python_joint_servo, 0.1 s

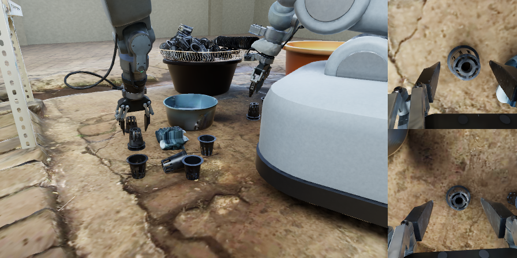R joints -79 37 -15 118 80 -24 55, 206 -218 106, 26 0 -97, 0 -100 0, 67. L joints -1 -44 89 -85 -93 23 -17, 417 225 57, 23 -13 -97, -50 -87 0, 67. Camera -176 809 402, 50 -78 -39, -84 -54 0
right.servo_j([-1.382, 0.652, -0.261, 2.066, 1.403, -0.424, 0.954])
right.gripper.move(0.067)
left.servo_j([-0.009, -0.768, 1.562, -1.476, -1.625, 0.393, -0.303])
left.gripper.move(0.067)

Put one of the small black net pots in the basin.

right.gripper.move(0.066)
left.servo_j([-0.013, -0.770, 1.567, -1.476, -1.626, 0.392, -0.303])
left.gripper.move(0.066)
